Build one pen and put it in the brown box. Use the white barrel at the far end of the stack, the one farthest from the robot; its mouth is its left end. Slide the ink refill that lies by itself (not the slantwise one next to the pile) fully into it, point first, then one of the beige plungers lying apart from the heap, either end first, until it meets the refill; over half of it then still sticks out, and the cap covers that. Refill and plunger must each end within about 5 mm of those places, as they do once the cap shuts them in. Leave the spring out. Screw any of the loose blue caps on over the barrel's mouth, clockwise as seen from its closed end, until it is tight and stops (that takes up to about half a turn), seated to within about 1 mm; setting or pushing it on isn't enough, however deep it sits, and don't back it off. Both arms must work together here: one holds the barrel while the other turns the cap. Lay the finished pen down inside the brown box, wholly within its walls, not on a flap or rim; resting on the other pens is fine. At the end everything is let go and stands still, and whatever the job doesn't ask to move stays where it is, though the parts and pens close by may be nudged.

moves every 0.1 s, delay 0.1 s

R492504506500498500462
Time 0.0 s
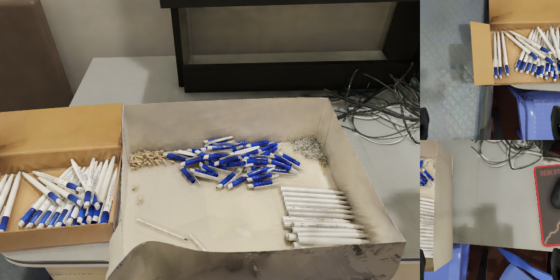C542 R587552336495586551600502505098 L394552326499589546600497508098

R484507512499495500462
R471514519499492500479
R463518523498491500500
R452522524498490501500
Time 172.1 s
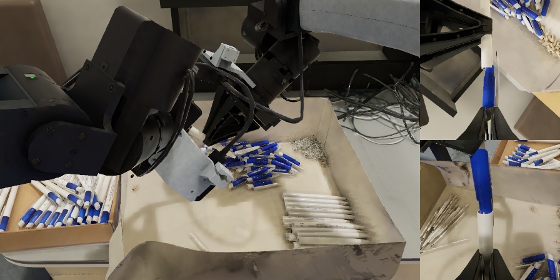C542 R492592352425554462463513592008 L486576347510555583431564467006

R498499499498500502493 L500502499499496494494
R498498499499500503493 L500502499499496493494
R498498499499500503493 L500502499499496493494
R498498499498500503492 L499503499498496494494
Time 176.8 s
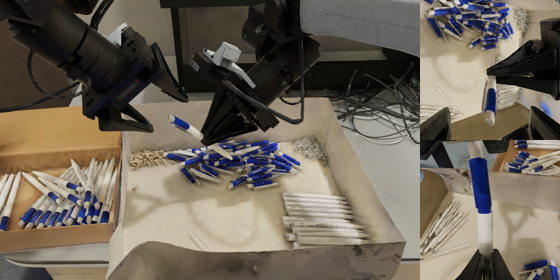C542 R491592352423550462463514592008 L480578348559578520574438525057

L504503501481478492483
L503503504490487496500
L503503504495494498500
L502503504498497499500
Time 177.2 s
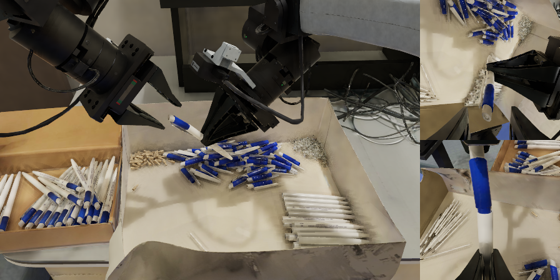C542 R491592352423550462463514592008 L481578346560578519561440551034

L502503504
L502503504
L502504503
L502504503
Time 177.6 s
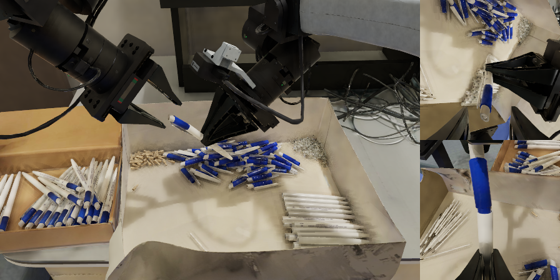C542 R491592352423550462463514592008 L481578346560577519559440554034

L501504503
L501504503
L501504503
L501504503
L501504503
L501504503
L502504502
L502504503
L501504503
L501504503
L501504503
L501504503
L501504503
L502504503
L502504502
L501503502
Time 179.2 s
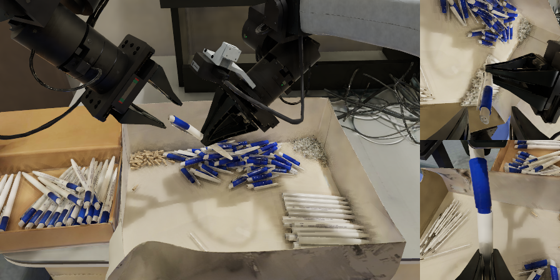C542 R491592352423550462463514592008 L481578346560577519559440554034

L500501502
hold
hold
hold
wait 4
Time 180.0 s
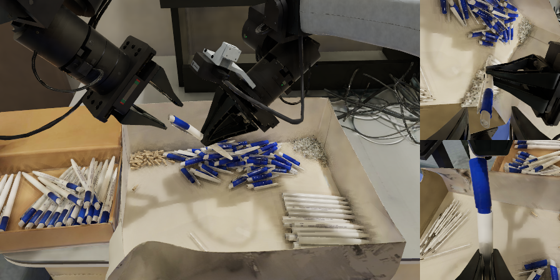C542 R491592352423550462463514592008 L481579347560578519560441554034

hold
hold
hold
hold
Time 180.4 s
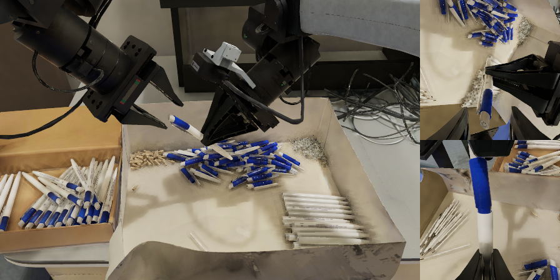C542 R491592352423550462463514592008 L481579347560578519560440553034

R499499500499501499493 L500500500490487496500
R499498500498501499492 L500500500480473492500
L500500500471462489500
R499498500 L500500499466456487500
R499498501 L500501499469461489500
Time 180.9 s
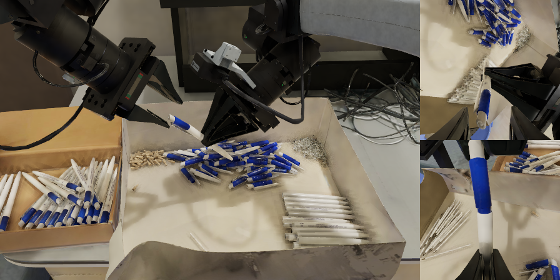C542 R491592351423550461463514592008 L481579346560577520543448574034

R498498502 L500501499474467490500
R498498502 L500501498482478494500
R498498502 L500502498489486496500
R499499501 L500502497493492498500
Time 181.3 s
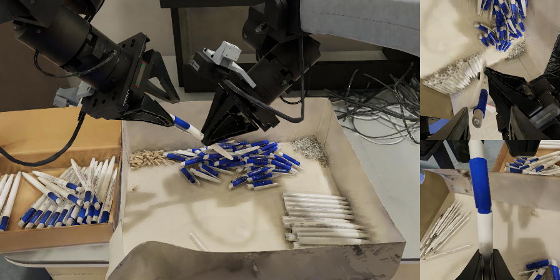C542 R491591351423550461463515592008 L482578345560577521516463592034

R499500501 L499502498495495499500
L498502497496496499500
L498502497497497500500
L499502497497498500500
